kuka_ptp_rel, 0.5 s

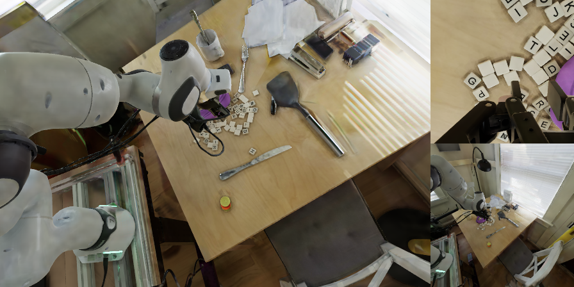R joints -1 22 27 -134 -25 153 16, 448 245 86, 1 -2 -100, -54 84 -2, 33. Camera 552 -198 868, -17 41 -90, 92 -27 -29

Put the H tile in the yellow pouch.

PTP_REL {A1 -7.70, A2 4.82, A3 -4.91, A4 2.76, A5 -2.05, A6 2.60, A7 -11.97}
GRIP(32.8)
